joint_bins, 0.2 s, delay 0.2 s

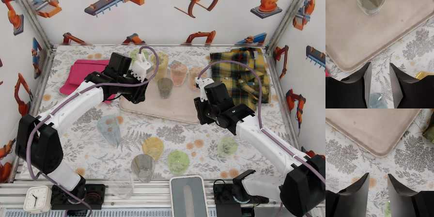R joints 29 68 49 -30 4 3, 274 -170 137, 60 24 -76, 39 -92 2, 29. L joints -29 92 75 -33 14 11, 343 74 166, 42 -53 -74, -71 -70 9, 29. Camera -166 -4 960, 49 -1 -87, 0 -100 1

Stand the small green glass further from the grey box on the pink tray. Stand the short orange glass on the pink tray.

125 107 118 116 123 118 79 115 118 116 127 122 120 80
